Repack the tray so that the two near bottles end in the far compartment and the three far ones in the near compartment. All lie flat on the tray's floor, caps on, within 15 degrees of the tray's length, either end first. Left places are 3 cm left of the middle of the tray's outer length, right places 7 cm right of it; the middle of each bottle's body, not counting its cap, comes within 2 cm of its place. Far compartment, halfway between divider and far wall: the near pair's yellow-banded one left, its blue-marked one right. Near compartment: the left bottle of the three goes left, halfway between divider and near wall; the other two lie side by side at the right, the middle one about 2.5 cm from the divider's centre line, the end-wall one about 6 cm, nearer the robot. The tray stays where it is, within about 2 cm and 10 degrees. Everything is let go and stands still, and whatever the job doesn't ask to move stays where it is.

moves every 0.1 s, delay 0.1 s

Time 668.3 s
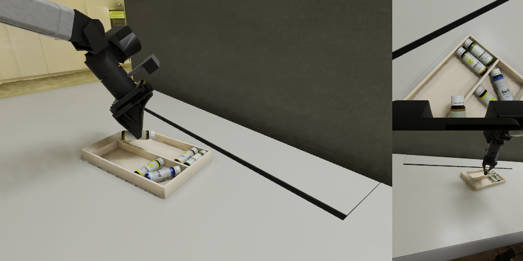C525 R463571390557582498505494400020

R483465491507532493490
R483470490508532494490
R482475490508533494490
R484482491508531494490
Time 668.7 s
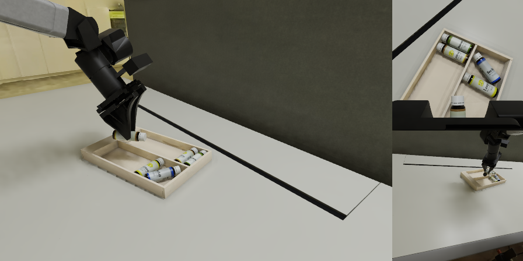C525 R458571388557581484477497403020

R487487492507528495490
R490490494507524495490
R493491495505517496490
R494494496504513497490
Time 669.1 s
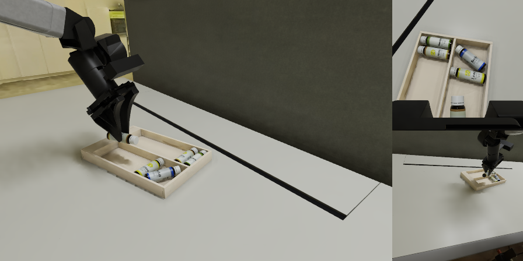C525 R456571386556580476456504410020

R494497497502511498490
R494497498502509499490
R494499499502509499490
R495502499501508499490
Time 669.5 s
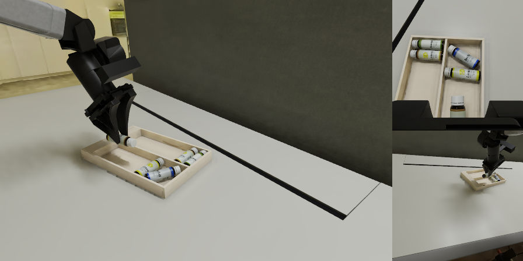C525 R455572385554580473449506414020

R495504499501508499490
R495504499500506499490
R495502500500504500490
R496500500
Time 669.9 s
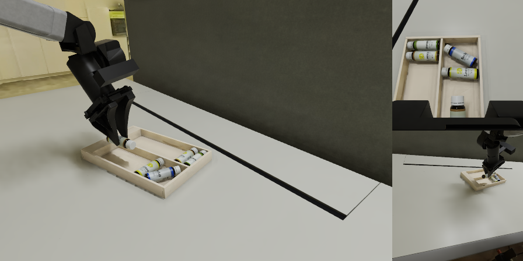C525 R455573385554580472445508417020

R496499499
R496499499
R496499499
R496499500
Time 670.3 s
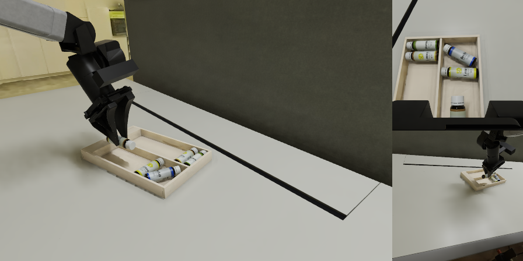C525 R455573385553580471444508418020

R497499501
hold
R502497502
R503496502
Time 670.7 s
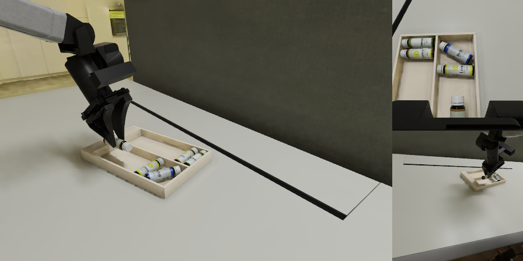C525 R453574385552580470443506418020

R503496502
R502498501
R502498501
hold
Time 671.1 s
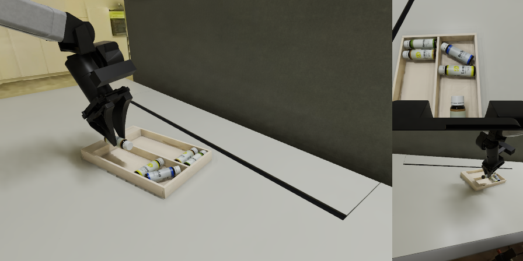C525 R453573385553580470443507418020

hold
R505506497
R509513495500501500490
R509518496
R509522497500502500490
R508524498
R507522500
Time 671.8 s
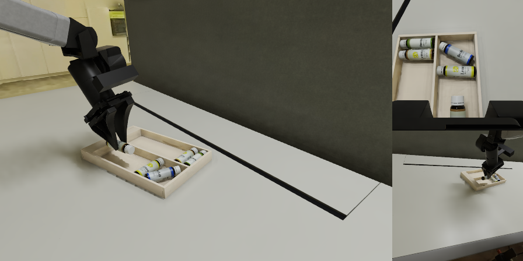C525 R454578384551580468442505418020

R508518504
R508517505502500499490
R508513504
R507509503
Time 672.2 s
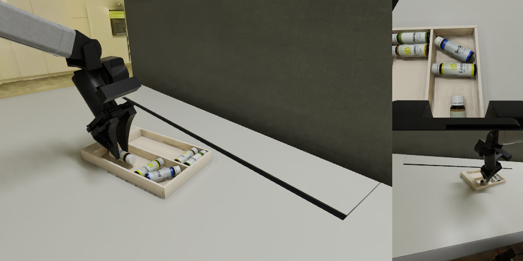C525 R454583384551580467442504418020

R507505503503500498516
R507501504503500498516
R507501503503500498513
R505502501
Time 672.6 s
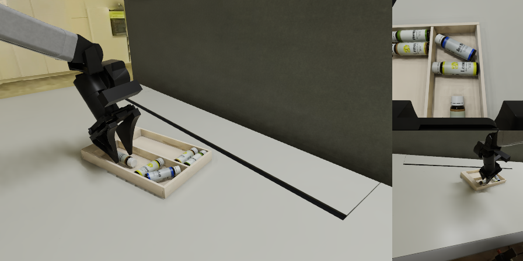C525 R455584385552580468442505419035

R504502500
R502502499
R499502498
R499493500
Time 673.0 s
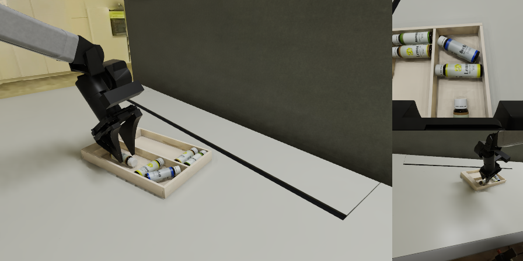C525 R457584385553579469442508419035

R500485501501499499500
R499477501
R499469500
R498461499
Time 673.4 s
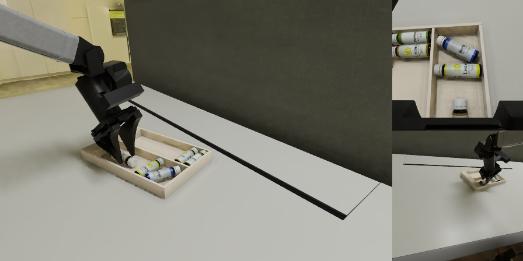C525 R457584385552579469442507419035

R496454497
R496444496500495500500
R496438495499490500500
R498446494495484502500
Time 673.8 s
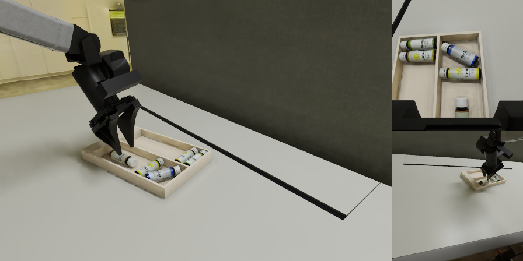C525 R457575385555579472444510418035

R499457492492479504500
R501471490490475506500
R502482490489473507500
R504485492490472507500
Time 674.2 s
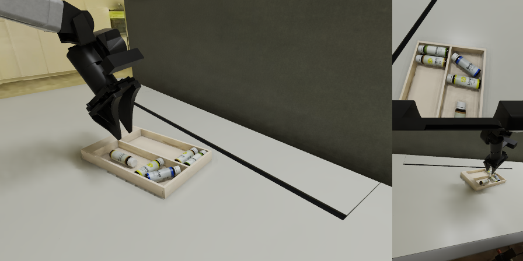C525 R458568382557579475462499408035

R506483496492471507500
R507480499494471506500
R508478501495471505500
R508477501495470505500
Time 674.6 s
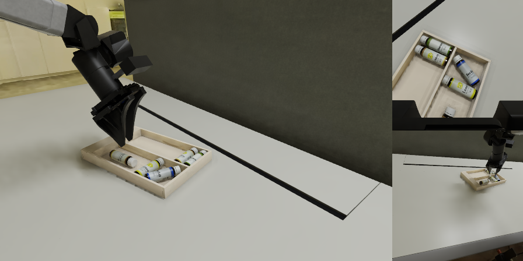C525 R460569378556581480486485402035

R508478501496470505500
R508479500496470505500
R508480500496470505500
R509479500496470504500
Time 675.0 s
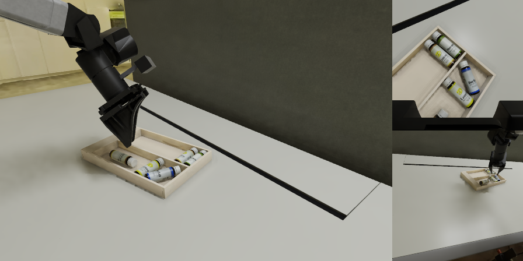C525 R463569376554583488513477404035

R509479501497470504500
R508479501497469504500
R509479501497469503500
R509482501497469503500
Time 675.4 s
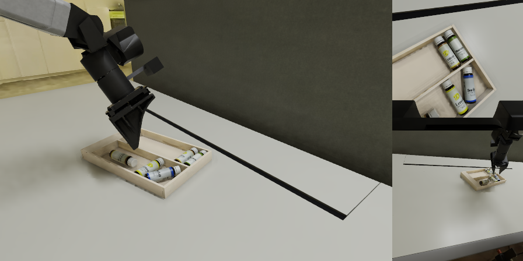C525 R466570373552586496539472412035

R508485501497470503500
R507489502498471502500
R505492503498474502500
R504492505499478502500
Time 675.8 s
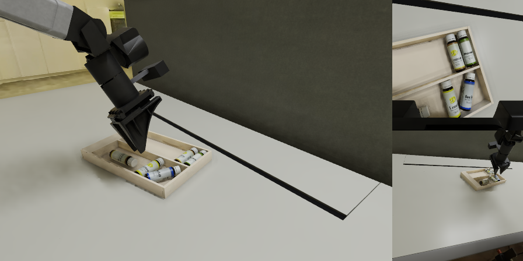C525 R468572370548588502561469427035

R504488508501483500500
R504490509502486500500
R502493507501488501500
R501496505501489501500
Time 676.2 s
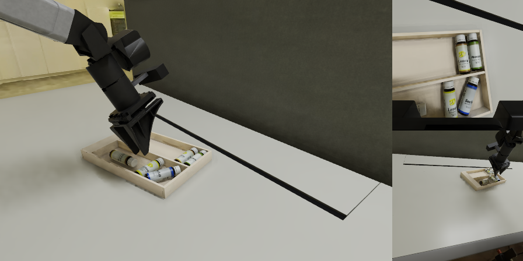C525 R469572371546588507570468436035

R501499504501490502500
R500500504501492502500
R499498504501494502500
R498498505501495501500
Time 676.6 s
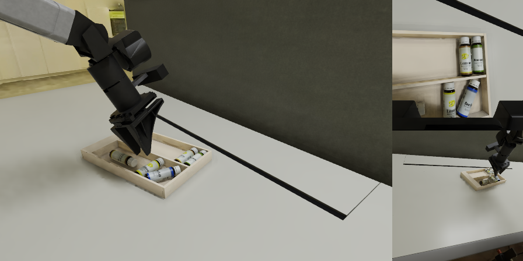C525 R470572371546589508574468441035

R498498505502496501500
R498498505502497501500
R497499504502497502500
R497498503
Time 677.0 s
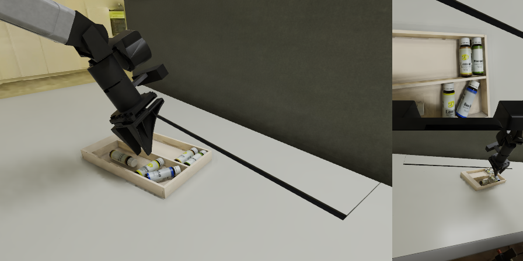C525 R470572371545589510575468442035

R498498503
R498498501
R499497500
R499497500
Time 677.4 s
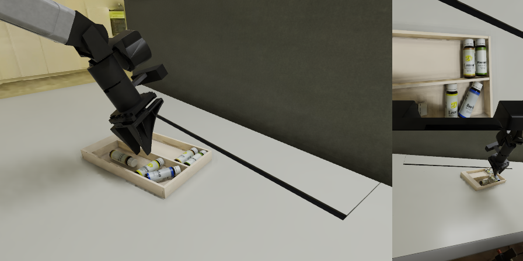C525 R470573372544589511576469443035

R500497500
R500497499
R500497499
R500497499
R500497500
R500497499
R500497499
R500497500
R499498500
R500498500
R499498500
R499498500
R500498500
R500498500
R500498500
R500498501
R500498501
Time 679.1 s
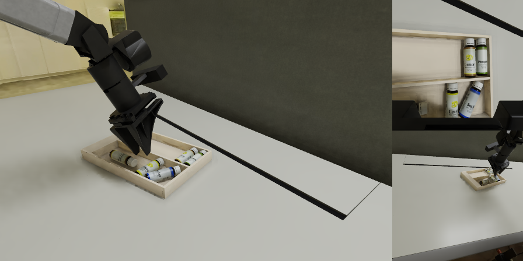C525 R470573372544589511576470443035

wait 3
R503504503501500499500
R506508505501500498500
R508514507502500497500
R510521509502500497500
R510521509503500497500
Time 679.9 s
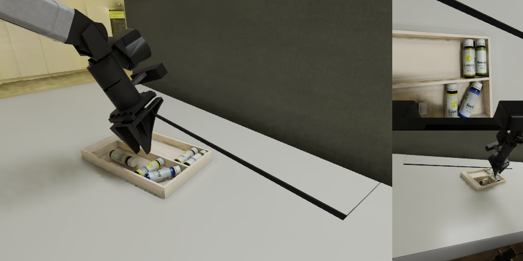C525 R470572372545588512576469443035

R509527508
R507532506
R505536505
R503539503
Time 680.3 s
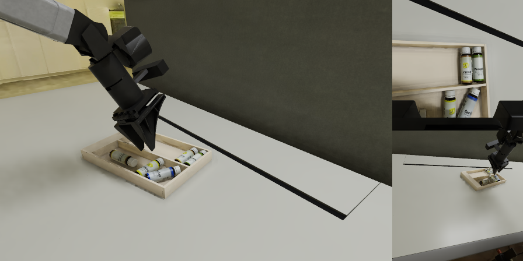C525 R472571374548586515575468442035

R501542501
R500544500497500502500
R500544500497500503500
R499545499497500503500
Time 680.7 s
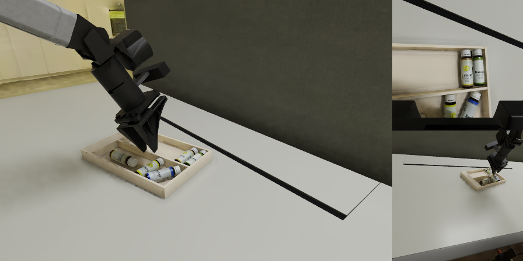C525 R473574375548586515575468442035

R499541499497500503500
R500535500
R501531501
R501530501
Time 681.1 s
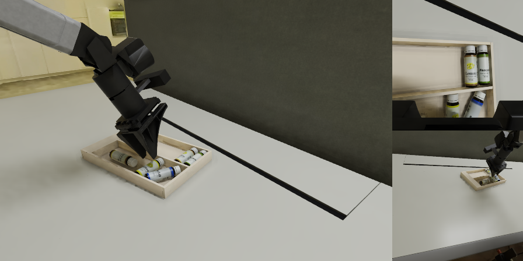C525 R472577374547587514575469442035

R501530501
R501530501
R500527500
R500519500
R502508501
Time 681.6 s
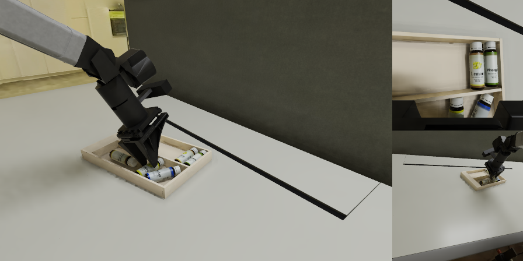C525 R472585374545589512576469443035

R503498502
R503498502
R503498503501500498475
R503498502501500498475
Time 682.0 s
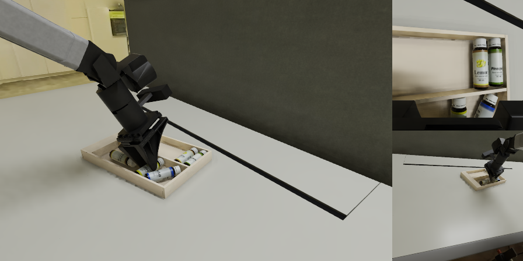C525 R472584374545588512576469443023

R502498501501501499487
R501499500500501499490
R501499500500500499490
R501499500500501499490
R502490500501501499490
R503481501502501498490
R503473502502500497490
R502464502503500497490
R503455502503500496490
R503446503504500495490
R504440504505500494490
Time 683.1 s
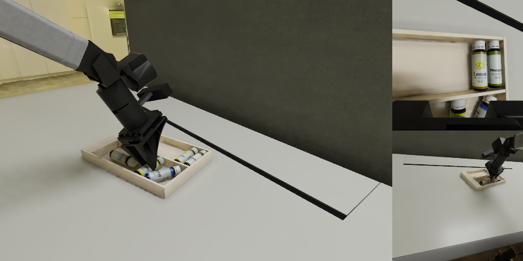C525 R472583374546588513576469442020

R505438504506500493490
R504434504508505494490
R501433502510509495490
R497441503513516497490
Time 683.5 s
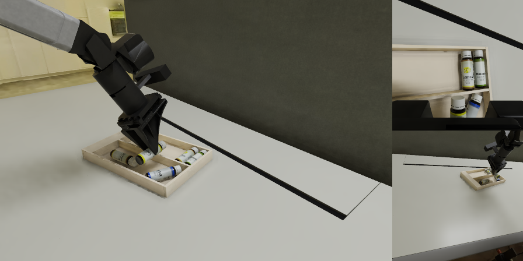C525 R474572377551584517573469439020

R494449503514521500490
R493459506515524501490
R492466507515526502490
R490472508515527503490
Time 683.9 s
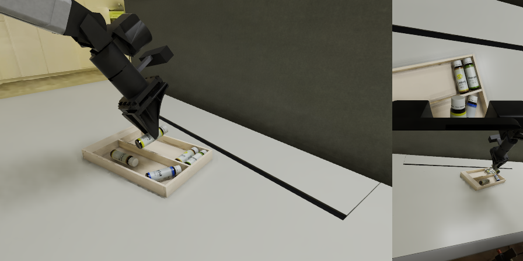C525 R475565379554582519559478423020

R488474510516528504490
R487476513516527504490
R485480515516527504490
R485483515515527505490
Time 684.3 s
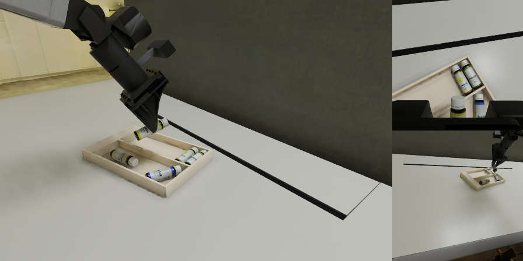C525 R474563384557580518539493408020

R485485514515527506490
R487486513515527506490
R487492512514528507490
R486496511513528508490
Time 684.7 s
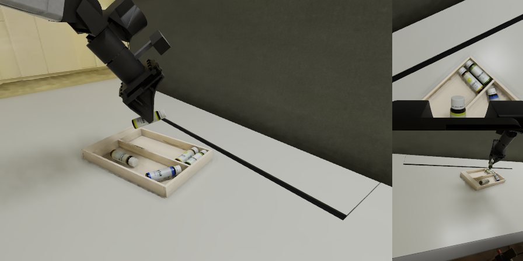C525 R472559390559579518516511402020

R485499511512527508490
R484504511512527509490
R483507510511527510490
R484511510511527510490
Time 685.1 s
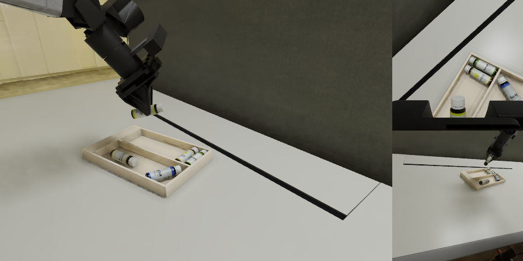C525 R470557396559579517491527404020

R485515510510527510490
R486521507508526510490
R488524505506523510490
R488525501504520509490
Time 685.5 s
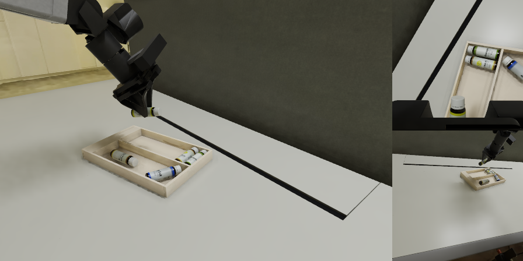C525 R469562401557581513468537413020

R490518498502515508490
R491514496501512506490
R492511497500510505490
R492510497499508504490
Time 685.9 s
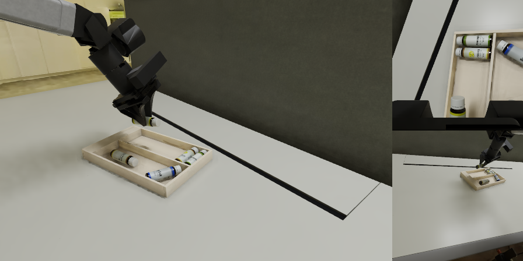C525 R468567401554583510456539419020

R492512497498507504490
R491514496498506505490
R491513496498506505490
R491511496498506504490
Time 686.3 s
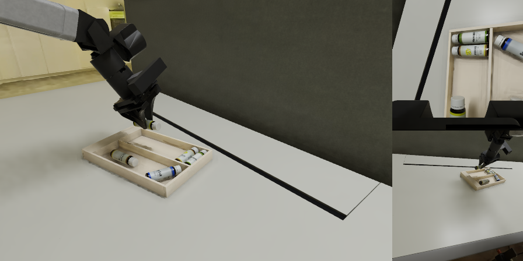C525 R468570402553584509452539422020

R491507496498505504490
R492504496497503503490
R492503496497502503490
R492503496497502503490
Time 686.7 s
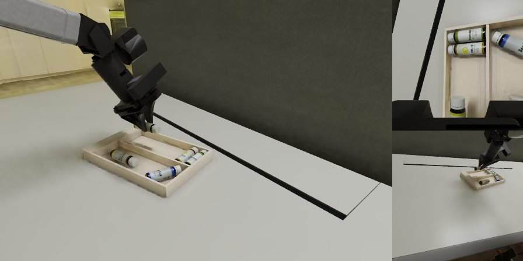C525 R468571402553584508449539423020

R491504495496502503490
R491504495496502503490
R492504495496501503490
R494503495497501502490
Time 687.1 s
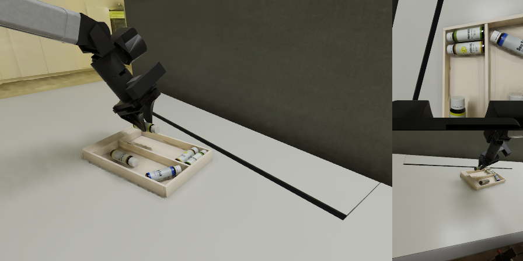C525 R467571402552585506448537423020

R497502496
R499501497
hold
hold
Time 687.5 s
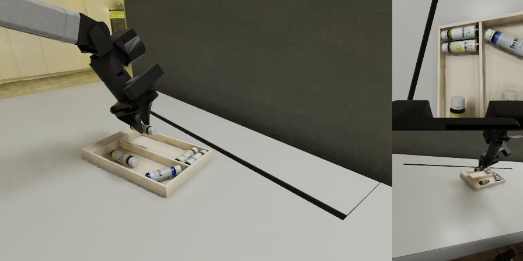C525 R466572401551586504447535423020

hold
R504508500
R508517500501500500490
R509522501
R510523502
R510518504503500499490
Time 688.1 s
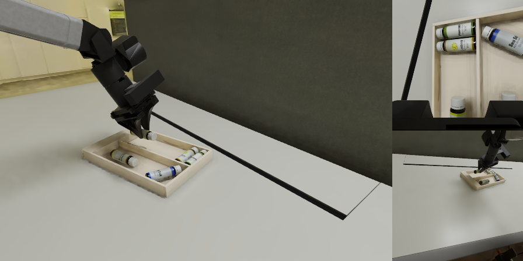C525 R465578400549587502446532422020

R511512506504500498490
R512509507505500498490
R512510507505500498490
R511509507505500498490
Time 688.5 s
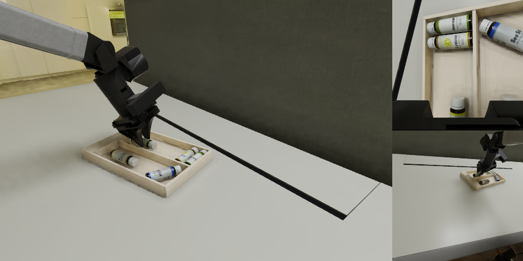C525 R465583400549587502446531422020

R511505506505499498490
R511500506505499498514
R510500505504499498510
R509500504504499499508
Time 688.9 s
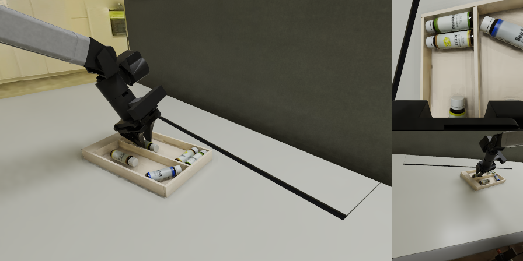C525 R466584401550587503446533423034

R507501503
R507501503
R506501503
R504500504
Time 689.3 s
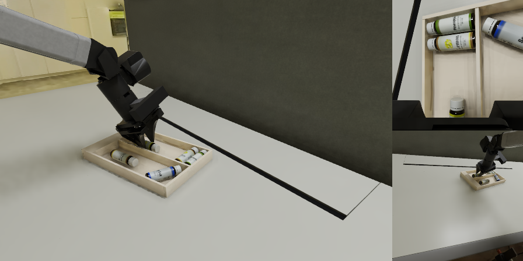C525 R468584401550587503446534423029

R502498504
R501490505502499498500
R502482505502499498500
R500474503
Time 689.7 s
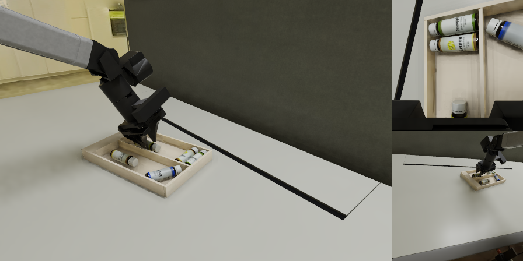C525 R468584402550586505446536424029

R500467502
R497462499
R494458496
R493445493499496498508
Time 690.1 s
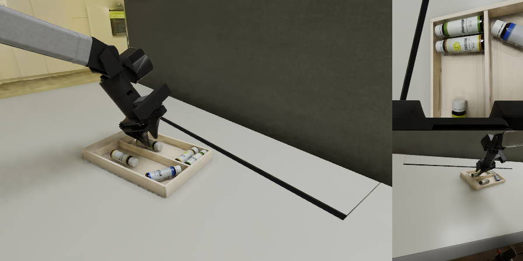C525 R469582402551586506447537424029

R494430491499491496508
R496431487497485495500
R497441481494480495500
R499462472490478496500
